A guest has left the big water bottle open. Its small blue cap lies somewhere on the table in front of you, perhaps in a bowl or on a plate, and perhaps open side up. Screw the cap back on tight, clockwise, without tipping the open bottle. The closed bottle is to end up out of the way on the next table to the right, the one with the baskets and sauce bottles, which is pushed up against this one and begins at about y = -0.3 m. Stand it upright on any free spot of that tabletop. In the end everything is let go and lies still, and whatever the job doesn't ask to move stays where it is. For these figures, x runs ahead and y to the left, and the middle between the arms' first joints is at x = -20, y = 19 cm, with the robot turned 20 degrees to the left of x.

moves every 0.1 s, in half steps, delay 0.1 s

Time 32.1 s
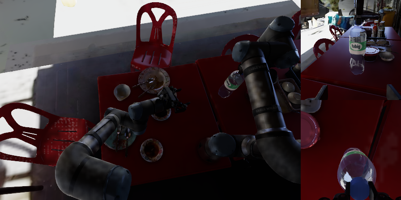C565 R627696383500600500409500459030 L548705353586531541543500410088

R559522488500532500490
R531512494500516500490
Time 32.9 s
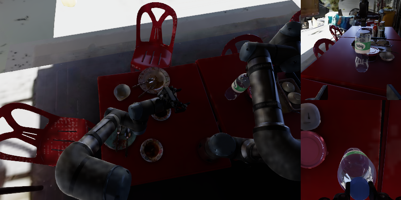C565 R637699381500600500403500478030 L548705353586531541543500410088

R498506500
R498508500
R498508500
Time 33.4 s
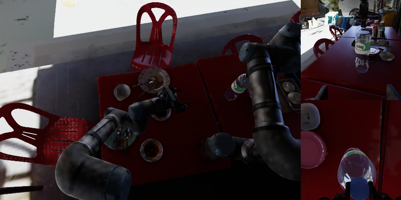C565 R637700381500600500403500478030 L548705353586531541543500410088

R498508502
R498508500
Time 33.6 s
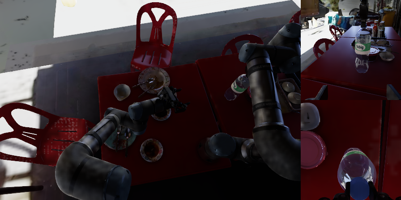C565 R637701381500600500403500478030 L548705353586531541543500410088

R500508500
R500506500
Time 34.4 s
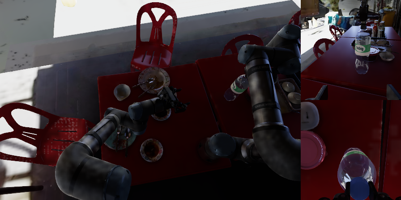C565 R637703381500600500403500478030 L548705353586531541543500410088

R498504500
hold
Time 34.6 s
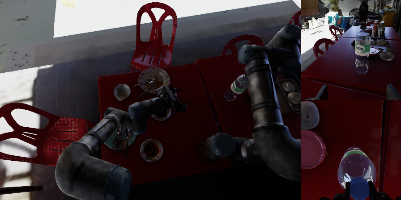C565 R637703382500600500403500478030 L548705353586531541543500410088

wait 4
R498502498
R498502498498498500531
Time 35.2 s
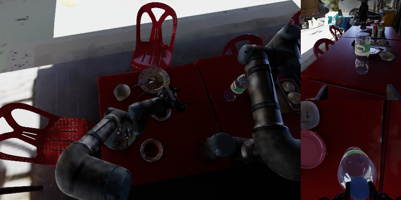C565 R637703382500600501403500478030 L548705353586531541543500410088

R498502498498498500531
R498502498498498500531
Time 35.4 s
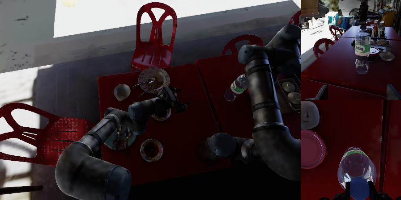C565 R637703382500600501403500478030 L548705353586531541543500410088

R498502498498498500531
R498484498498500500527
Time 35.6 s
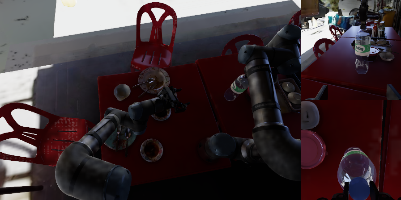C565 R637703382500600500403500477042 L548705353586531541543500410088

R498466498498500500513
R498432500
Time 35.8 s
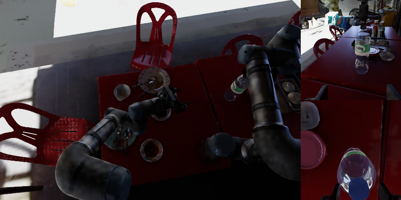C565 R637702381500600500403500477061 L548705353586531541543500410088

R500402500
R500398500
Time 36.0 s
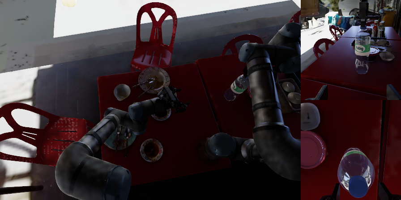C565 R637699381500600500403500477061 L548705353586531541543500410088

R500402500
R500430500
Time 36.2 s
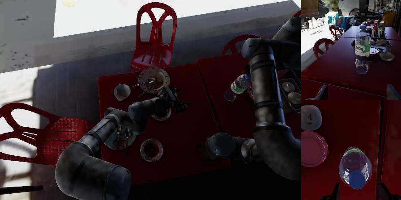C565 R637693381500600500403500477061 L548705353586531541543500410088

R500454500
R500474500
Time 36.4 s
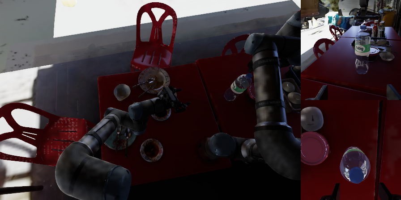C565 R637688381500600500403500477061 L548705353586531541543500410088

R500486500
R500494500
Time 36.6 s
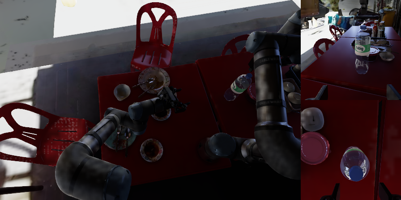C565 R637686381500600500403500477061 L548705353586531541543500410088

hold
hold
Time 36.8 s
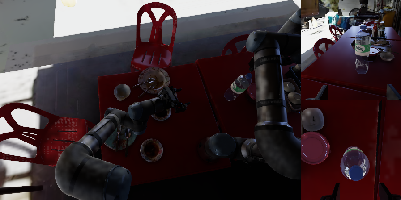C565 R637686381500600500403500477061 L548705353586531541543500410088

hold
hold
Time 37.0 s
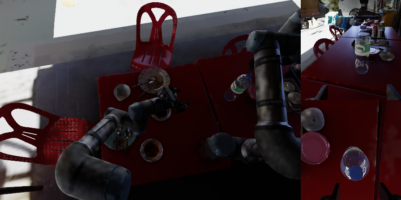C565 R637686381500600499403500477061 L548705353586531541543500410088

hold
hold
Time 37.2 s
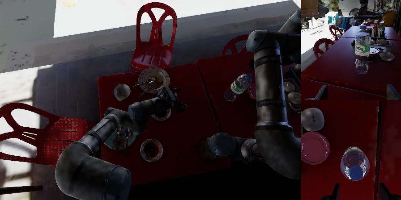C565 R637686381500600499403500477061 L548705353586531541543500410088

hold
hold
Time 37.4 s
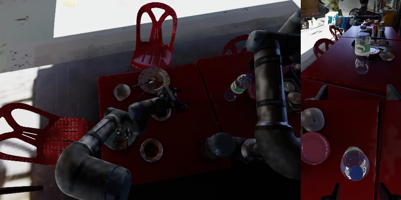C565 R637686381500600499403500477061 L548705353586531541543500410088

hold
hold
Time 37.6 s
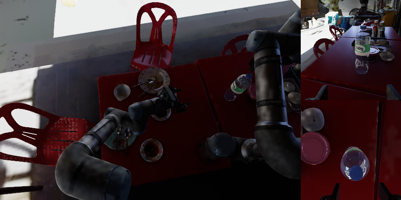C565 R637686381500600499403500477061 L548705353586531541543500410088

hold
hold
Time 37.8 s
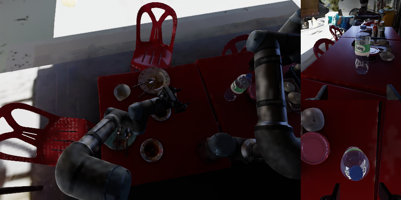C565 R637686381500600499403500477061 L548705353586531541543500410088

hold
hold
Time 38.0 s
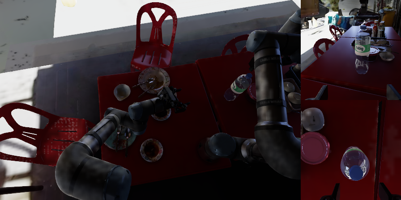C565 R637686381500600499403500477061 L548705353586531541543500410088

done
